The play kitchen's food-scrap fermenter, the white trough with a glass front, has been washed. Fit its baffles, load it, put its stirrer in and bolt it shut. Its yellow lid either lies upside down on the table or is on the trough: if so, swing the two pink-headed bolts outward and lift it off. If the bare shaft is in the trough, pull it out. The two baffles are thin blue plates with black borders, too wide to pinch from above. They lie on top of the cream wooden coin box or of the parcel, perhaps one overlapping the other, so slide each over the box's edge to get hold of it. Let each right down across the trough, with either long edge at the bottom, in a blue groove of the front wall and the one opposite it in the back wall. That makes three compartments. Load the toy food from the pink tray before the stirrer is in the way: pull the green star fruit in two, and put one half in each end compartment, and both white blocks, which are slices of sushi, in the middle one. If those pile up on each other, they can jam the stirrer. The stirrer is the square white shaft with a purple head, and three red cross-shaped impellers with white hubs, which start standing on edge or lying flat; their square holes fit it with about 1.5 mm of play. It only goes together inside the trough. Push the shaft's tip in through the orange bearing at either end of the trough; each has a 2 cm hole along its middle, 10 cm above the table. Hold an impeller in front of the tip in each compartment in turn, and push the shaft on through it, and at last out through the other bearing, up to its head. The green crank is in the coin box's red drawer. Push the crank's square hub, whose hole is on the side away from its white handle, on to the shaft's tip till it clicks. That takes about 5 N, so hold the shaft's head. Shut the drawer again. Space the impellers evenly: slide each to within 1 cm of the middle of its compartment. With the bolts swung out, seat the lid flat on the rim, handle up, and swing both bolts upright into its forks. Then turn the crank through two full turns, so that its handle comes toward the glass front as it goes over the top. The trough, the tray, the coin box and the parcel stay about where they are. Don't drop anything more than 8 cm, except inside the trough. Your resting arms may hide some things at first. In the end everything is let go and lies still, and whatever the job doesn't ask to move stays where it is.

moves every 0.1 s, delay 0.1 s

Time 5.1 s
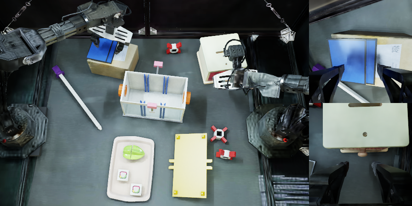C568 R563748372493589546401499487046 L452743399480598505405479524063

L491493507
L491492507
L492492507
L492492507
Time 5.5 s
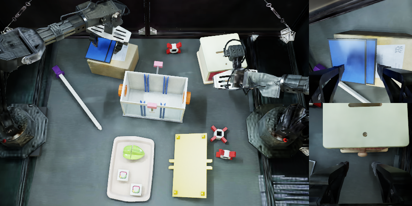C568 R563748372493589546401499487046 L451743399480598505405479524063

L492492506
L492492507
L493492506
L494492506
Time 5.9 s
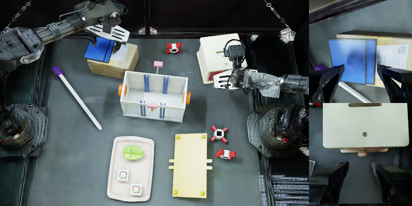C568 R563748372493589546401499487046 L449742399480598505405479524063

L496491505
L496492505
L496492506
L497493504
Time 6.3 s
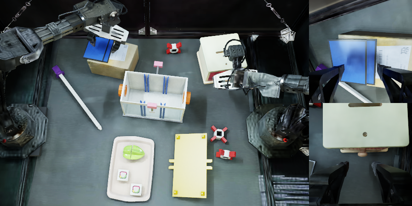C568 R563748372493589546401499487046 L448742400479598505405479524063

L500495502
L500500500500500500500
L500500500
hold
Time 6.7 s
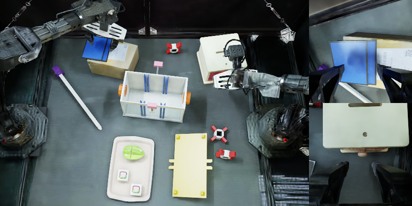C568 R563748372493589546401499487046 L447742401479598505405479523063

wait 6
R501507506 L499500500
R502515511500498500500 L498500500
R502520513 L495500501
R500522512 L494500500
R499514507 L494500501
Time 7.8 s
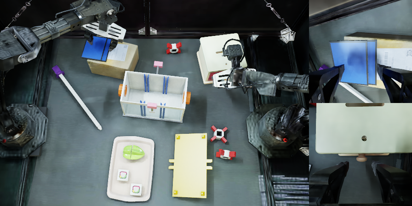C568 R564753375492589546401499485046 L446742401479598505405479523063

R500507503 L494500502
R501502501500500500472 L495501501
R501501500500500500472 L497500501
R501501500500501500484 L498500501
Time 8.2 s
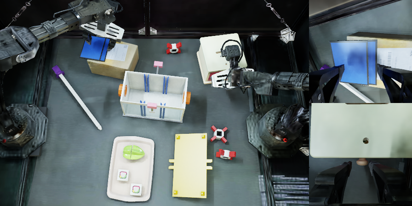C568 R563755377492588546401499484030 L445742402480598505405479523063

R500501500500500500495 L498500501
R501501489500500500495 L499484499499497500500
R503500479500500500495 L499467499498494500500
R504500470499500500505 L496468496490477498467
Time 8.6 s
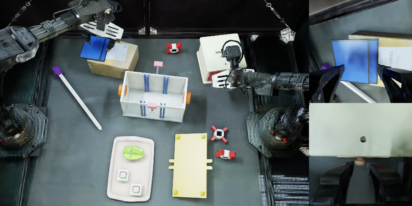C568 R564755375492588546401499485024 L444740401478598503405478522063

R505500467 L494475493483462496467
R505501467 L488486493478453497479
R505501467 L486493493475451498500
R504500467 L488495492473452499500
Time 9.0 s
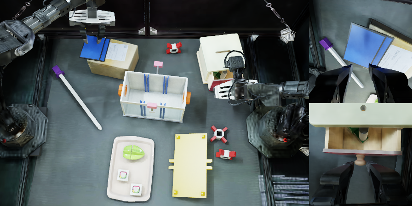C568 R565755364492589546401499485024 L440732398487596475404481480030

R505501466 L490495491472452500500
R505501469 L490497490470453501500
R505501471 L488498488468453501500
R504501482 L488497488466454501500
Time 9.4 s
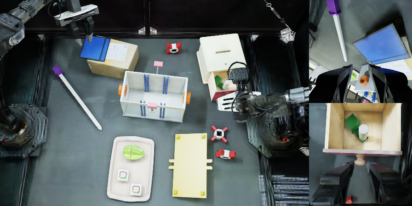C568 R567756354492589546401499485024 L434730396512583445431467435030

R503501491 L488494489465455500500
R502501497500500499522 L489491490464456499500
R502501498500500499522 L490491492463457498500
R502483497500500499514 L490498499462458496500
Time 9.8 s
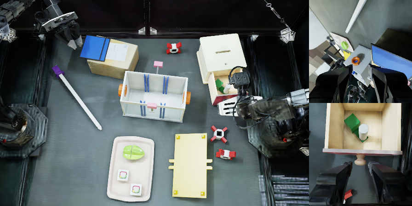C568 R567756351492589545401498485038 L430729393545558432470438427030

R500500500 L500500500500500500500
R500500500 L500500500500500500500
L507495497495495499500
R503499501 L508496496496497500500
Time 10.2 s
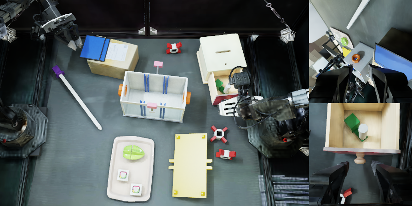C568 R568755350492589545401499485045 L430729392548556433474436427030

R502500501 L506496496
L505497496
L505497496
L505498496
R502484498 L499499485495497499500
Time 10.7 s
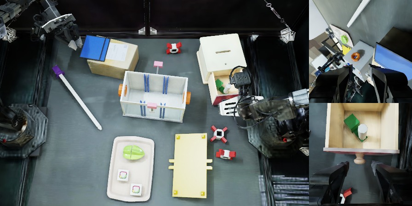C568 R568754350492589545401499485045 L431728392550556433476435428030

R502468496 L491500474493495499500
R499459494 L487502483483483498500
R496456493 L486504498474472497500
R496471495 L487508512467465496500
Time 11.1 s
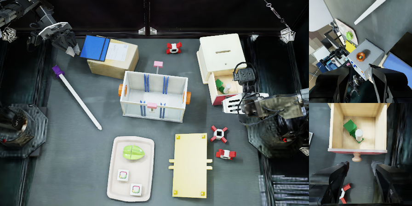C568 R569745349494589546401501486045 L429728385558546433483426435030

R495485497 L489511518464463495500
R495494498 L494521527462463495500
R495495498 L497529535462464494500
R495495498 L499532537465467494500
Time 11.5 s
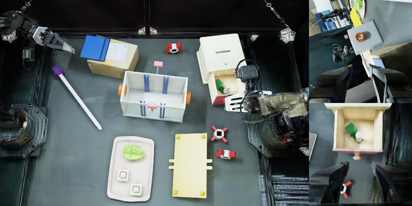C568 R570741349494589546401501486045 L425732392586517453500406466030

R495496499 L501531535468471495500
R496497499 L509522522478481497500
R497498500 L515515511486488498500
R498499500 L512510504492494499500
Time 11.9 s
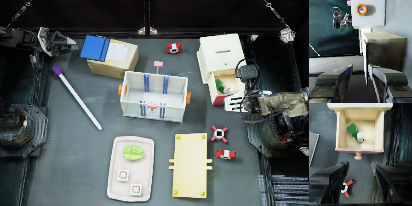C568 R569740349493589545401500486045 L426740403598502479501400496030

L508507499494498499500
L503506498495500499500
L501506498496500499500
L501506498496500499500
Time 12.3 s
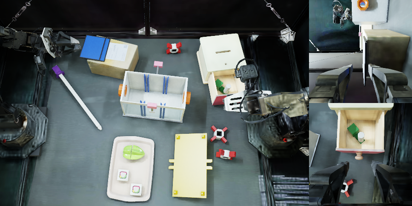C568 R568740348493589545401500485045 L428740403598501482501400500030

L501505498497500499500
L501503498
L501502498
hold
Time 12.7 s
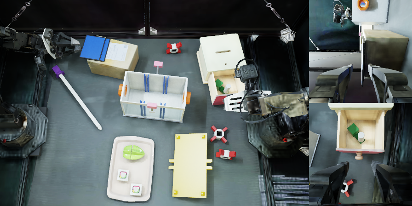C568 R568740348493589545401499485045 L429742403598499482500400502030

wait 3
L502501503501500501500
L504502505502501501500
L510502504
L515500502
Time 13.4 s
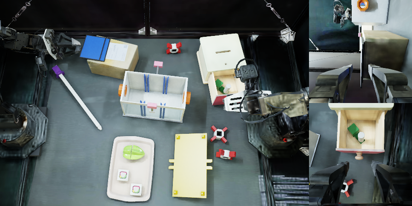C568 R568740348493589545401499485045 L430742403598499481500400502030

L512500502
L506500502
L500499503502499500470
L499499504502499500470
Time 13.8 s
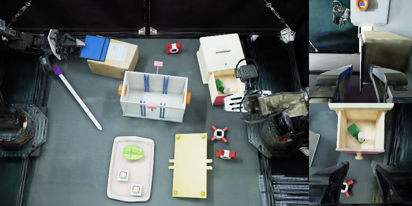C568 R568740348493589545401499485045 L433742402598500480500400502023

L499499504502499500484
L499500504
L499499504
L499499502
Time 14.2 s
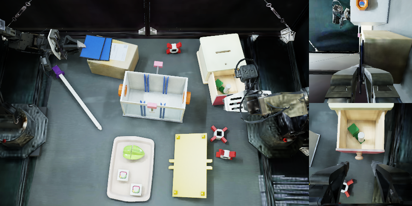C568 R568740348493589545401499485045 L434743403598500481500400502003

L496484502
L493469502502501500497
L497449491510509499497
L503437479518517498497
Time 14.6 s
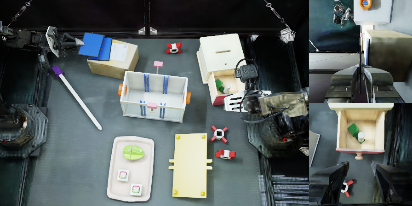C568 R568740348493589545401499485045 L432737403598500480500400500003

L511429468524524498497
L517427461527528499497
L521428458530531499497
L521429458531531500497
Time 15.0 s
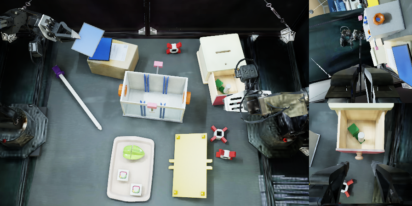C568 R568740348493589545401499485045 L436714393589508455495404473003

L528441458535534500497
L534452458540537500497
L542475462543539497497
L547491466544540495497
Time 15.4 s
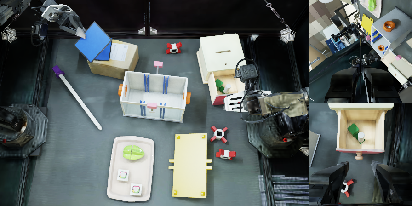C568 R568740348493589545401499485045 L446696380564534431476423441003

L549506472542541493497
L551514476540541492497
L551516478539542490497
L552516478538543489497
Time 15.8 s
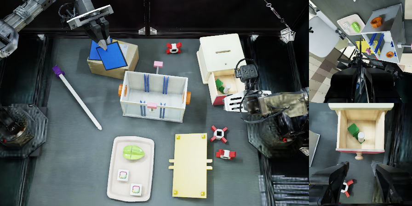C568 R568740348493589545401499485045 L464698370531567432437461433003

L552515478536544488497
L552515478535544487497
L552514478535545486497
L553512479534545485497
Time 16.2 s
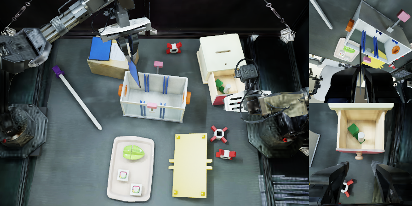C568 R568740348493589545401499485045 L482705362510589455405495469003

L552512479532543486497
L551510480531541486497
L538510485524530489497
L525510491517520492497
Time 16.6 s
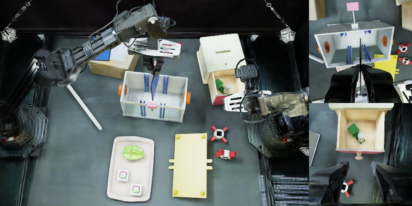C568 R568740348493589545401499485045 L499712355507599486404511525003

L514504500509509494497
L505499504505503496497
L501493503503500497497
L500490502503500497497
